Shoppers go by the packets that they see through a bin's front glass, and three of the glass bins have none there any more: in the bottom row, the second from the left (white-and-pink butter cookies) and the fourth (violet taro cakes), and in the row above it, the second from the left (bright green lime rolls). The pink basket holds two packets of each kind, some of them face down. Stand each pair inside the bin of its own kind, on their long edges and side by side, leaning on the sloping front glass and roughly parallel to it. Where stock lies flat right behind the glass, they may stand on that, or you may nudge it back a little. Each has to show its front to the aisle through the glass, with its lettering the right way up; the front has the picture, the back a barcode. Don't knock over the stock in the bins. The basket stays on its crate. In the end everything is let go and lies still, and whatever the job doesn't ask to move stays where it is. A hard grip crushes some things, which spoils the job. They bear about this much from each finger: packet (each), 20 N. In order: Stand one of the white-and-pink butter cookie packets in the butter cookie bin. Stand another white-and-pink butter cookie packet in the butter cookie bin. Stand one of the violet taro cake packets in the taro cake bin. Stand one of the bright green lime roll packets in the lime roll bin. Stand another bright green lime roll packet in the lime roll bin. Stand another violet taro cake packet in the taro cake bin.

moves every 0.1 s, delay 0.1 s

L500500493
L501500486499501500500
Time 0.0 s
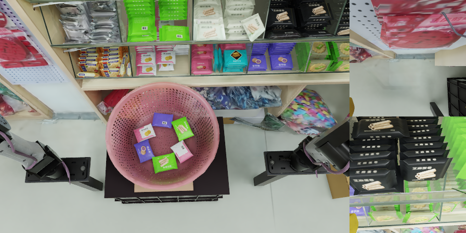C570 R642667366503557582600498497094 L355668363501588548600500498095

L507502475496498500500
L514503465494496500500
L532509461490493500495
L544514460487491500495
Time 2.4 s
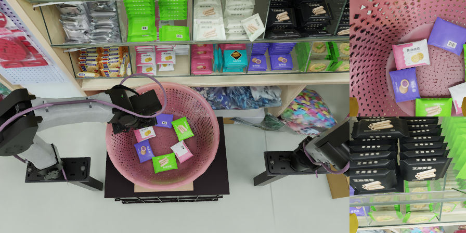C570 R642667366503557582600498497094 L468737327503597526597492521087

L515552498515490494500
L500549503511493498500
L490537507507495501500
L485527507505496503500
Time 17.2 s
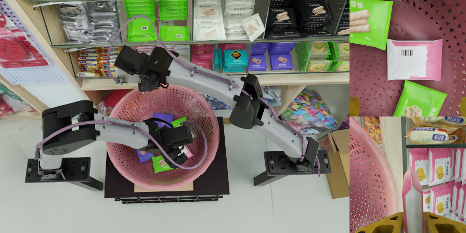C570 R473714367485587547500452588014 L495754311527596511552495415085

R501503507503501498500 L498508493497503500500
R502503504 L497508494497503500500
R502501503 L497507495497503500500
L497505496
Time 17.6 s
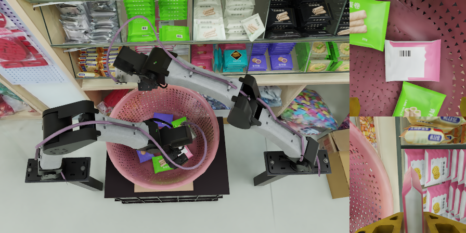C570 R473715368487586549499450587014 L495756310527596509551494414085

L500502497
hold
hold
hold
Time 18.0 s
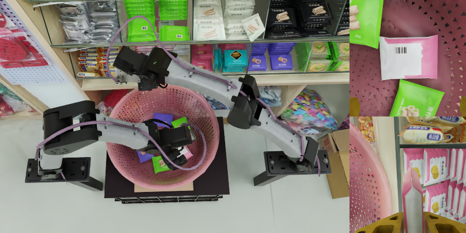C570 R473715368487586550499450586014 L495756309528596508550493413085

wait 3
R498501501500500501500
R496502503501500502500
R495507506501500503500
R494512508501500503500
R497520511
R498520513
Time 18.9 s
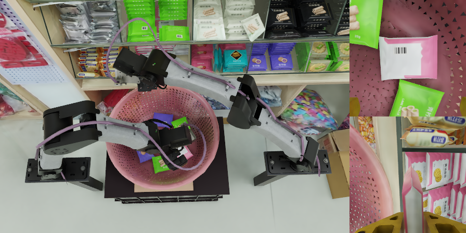C570 R472719369487586550499450586014 L495756309528596508550493413085

R500521512
R501517510500500502500
R500508504
R500503501
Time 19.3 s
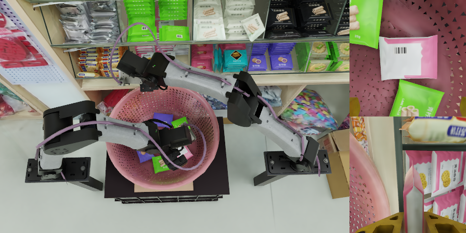C570 R473727373488585551500448586014 L495756309528596508550493413085

R500503501
R500503501
R500503501498500502517
R500503501498500502517
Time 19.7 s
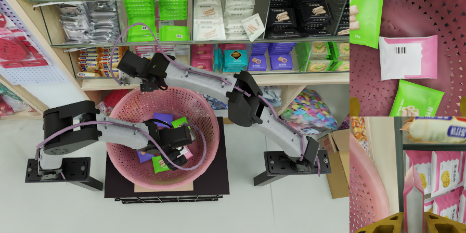C570 R473726373488585551500448585017 L495756309528596508550493413085

R500504501498500501511
R501504500
R500503499
R500502499
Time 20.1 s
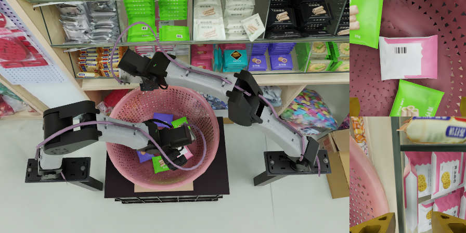C570 R473728373487586550500450586030 L495756309527596508550493413085

R501494496499500500500
R503489493499501499500
R504479481
R504469471498502499500
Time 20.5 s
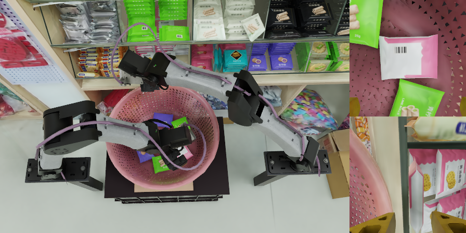C570 R474728372489587549499451587030 L495756309527596508550493413085

R513461458496502499500
R522452448494502500500
R545449449490504498500
R562452455486507496500
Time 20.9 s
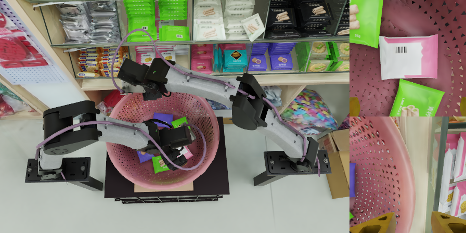C570 R480722358493590543496457590030 L495756309527596508550493413085

R574460460485509494500
R581467464484510493500
R584472464484511493500
R582471463484512495500
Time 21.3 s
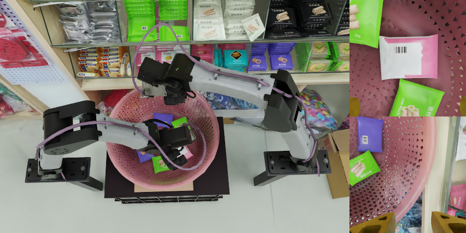C570 R503712348501596529501471596030 L495756309527596508550493413085

R576472465487512497500
R570474467489511497500
R554479474492508498500
R540485480494506498500
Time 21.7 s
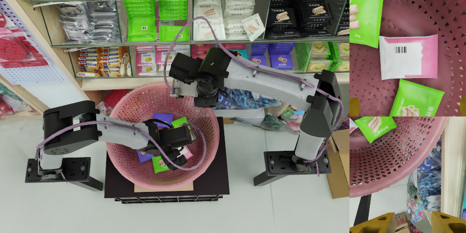C570 R524705340505598519511481598030 L495756309527596508550493413085

R524491487496504498500
R515495491498503498500
R510495493499502499500
R509494494
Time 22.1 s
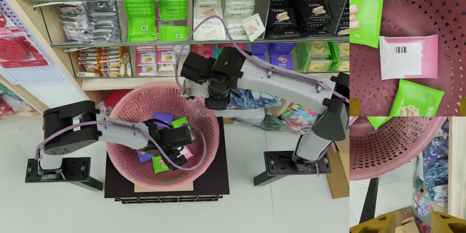C570 R528704338507598516513483598030 L495756309527596508550493413085

R508493495
R507492495
R507493495
R506496496
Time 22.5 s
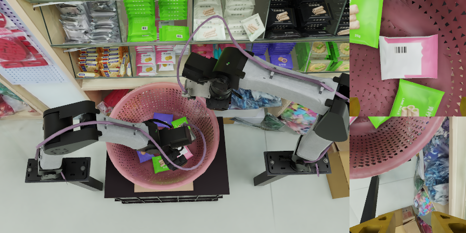C570 R529703337506598517514483597030 L495756309527596508550493413085

R504499498
R502501499
hold
hold
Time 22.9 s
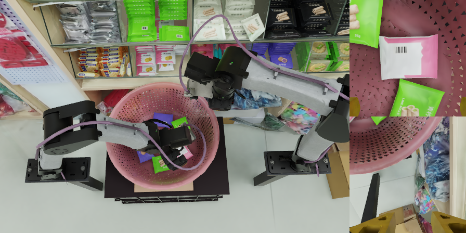C570 R530702337507598516514483598030 L495756309527596508550493413085

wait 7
L501504500
L503508500500500501500
L505517501500500503500
L508523501500500503500
L514524502500500502500
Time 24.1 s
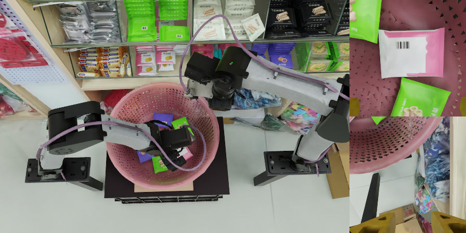C570 R530702337507598516514483598030 L493762309522597507550495414085

L518522503500500501500
L519517504
L518513504500500499500
L515508503
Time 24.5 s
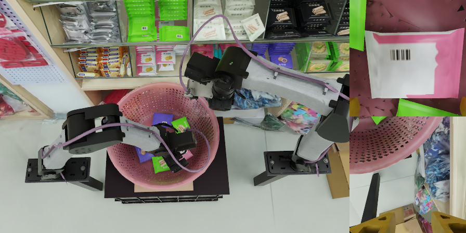C570 R530702337507598516514483598030 L494771309517598506550496414085

L514505502
L511502502
L509502501
L508502502
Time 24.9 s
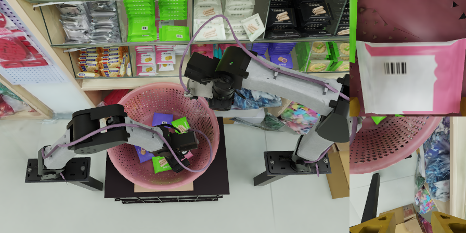C570 R530702337507598516514483597030 L496772309518598506550496414085

L508502501
L507502502500500499495
L507502501500500499495
L507502501501500499494
L504502501501500499494
L502502501501500500494
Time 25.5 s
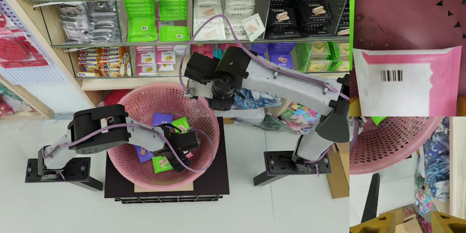C570 R530702337507598516514483597030 L498772310519598506550495414077

L501502501500499500494
L500502500500500500494
L498502500
L498502500
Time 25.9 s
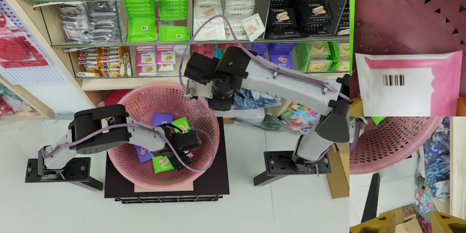C570 R530702337507598516514483598030 L499772310519598506550495414072

L498502500
L498502500
L498502499
L498502500
L498502499
L498502500
L498502499
L498502500
L498502500
L498502500
L498502499
L498502499
L498502499
L498502500
L498502500
L497497499
L495493499
R500500500 L491478500499501501500
R499500500 L487463502498502501500
R496497497500493502500 L492441502494505494500
R492494493501488504500 L502420504491508485500
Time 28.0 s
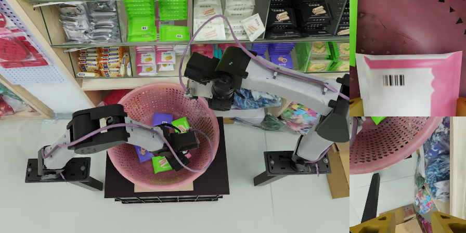C570 R530702337507598516514483598030 L494769309516599504549495413072

R488486485503477508500 L517405503487513469500
R485477476504469512500 L526400500485518458500
R483466468506462516500 L525404493486525451500
R482460466507459517500 L525406489488529447500
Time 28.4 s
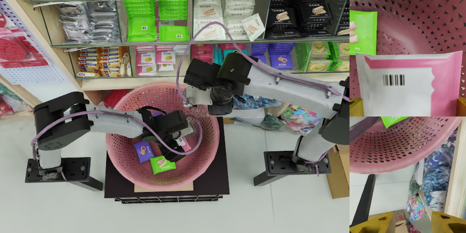C570 R527700331497598518490482598030 L497745312545589489535471411072

R480461465507458515500 L524404486492533445500
R479465466507458512500 L523399486496536442500
R477467468507459509500 L521396487502538440500
R475464469507460509500 L516396487506539440500
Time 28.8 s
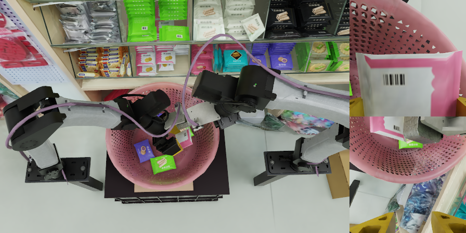C570 R521692319480597517454476585030 L502726311573559466495456411072

R474461473507464510500 L510405489509535445500
R476464475506468508500 L505413491511532450500
R482474481504477505500 L502429494510524460500
R486482485503483503500 L502441497509518469500
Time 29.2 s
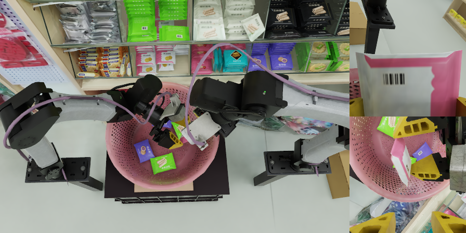C570 R513681312466593514432466565030 L505709310580529448456470416072

R493490491502490502500 L502455498507512478500
R497492494501494502500 L501465498506508484500
R498492496500496502500 L500472499505506488500
R498492497500497502500 L500474500504504490500
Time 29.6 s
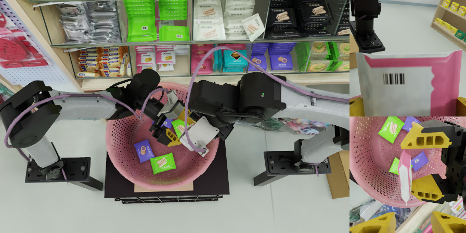C570 R512681310466593513428465560030 L505704310579522443447478418072

R498492497500498502500 L500475500504504491500
R498491497500498503500 L500475501504503491500
R498493497 L500477501504503492500
R499495498 L499482500503502494500
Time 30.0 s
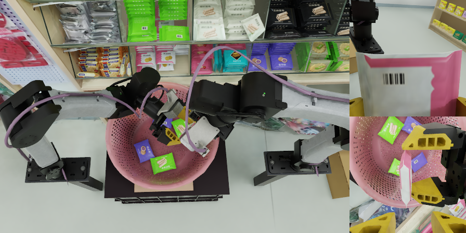C570 R511680310465593513427465559030 L506702310578520441444481419072

R500496499 L499486499502501496500
R500496500 L499490499501500497500
R500497500 L500495500
R500498500
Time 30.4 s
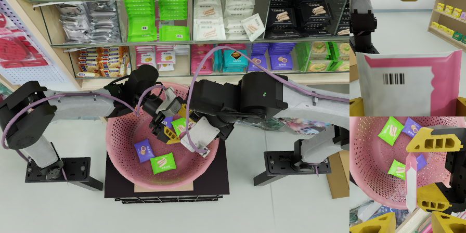C570 R511680309465593512427464558030 L505697310579517440442487420072

R500498500
R500498500 L500502500
R500498500 L500503500
R500498500 L500503500
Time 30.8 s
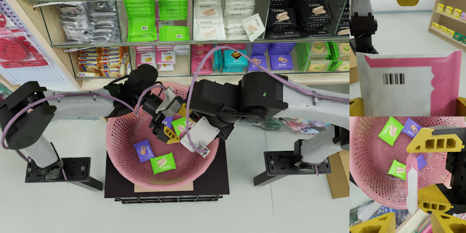C570 R511680309465593512427464558030 L505697310579517441442487420072

R500498500 L500503500
R500498500 L500503500
L499503500
L499503500
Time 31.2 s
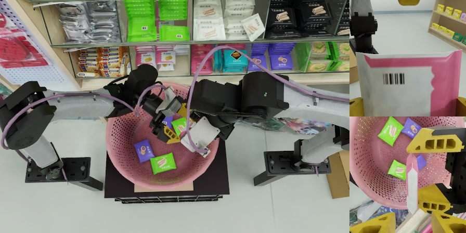C570 R511679309464593512427464558030 L505697310579517441442486420072

L499503500
L499503500
R495503502501501501500 L499503500
R490505503501501503500 L500503500
R486515503501501503500 L500502500
R485526504
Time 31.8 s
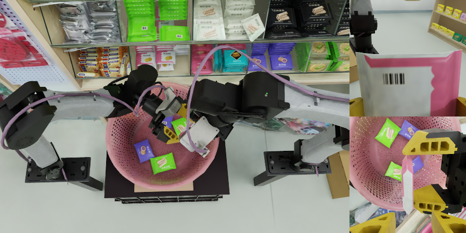C570 R509679310461591513428461558030 L505698310579517441442486419072

R489533504501501498500
R490532504
R493527504501501497500
R496524504500501497500
